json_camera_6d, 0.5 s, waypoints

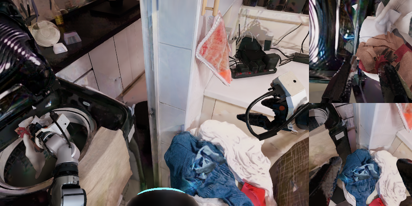R 248 17 501, -44 -9 89, 84 -38 38, 75. L -422 97 714, -74 -16 65, 38 70 61, 24. Camera 700, -4 -73 -68
{"right": {"position": [0.248, 0.017, 0.501], "rotation": [-0.308, -0.920, -0.243, 0.843, -0.383, 0.379], "gripper": 0.075}, "left": {"position": [-0.422, 0.097, 0.714], "rotation": [0.547, -0.700, 0.459, 0.383, 0.697, 0.607], "gripper": 0.024}}

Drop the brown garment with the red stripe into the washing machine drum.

{"right": {"position": [0.248, 0.017, 0.501], "rotation": [-0.309, -0.919, -0.245, 0.842, -0.384, 0.377], "gripper": 0.076}, "left": {"position": [-0.425, 0.101, 0.718], "rotation": [0.543, -0.688, 0.481, 0.368, 0.710, 0.601], "gripper": 0.000}}
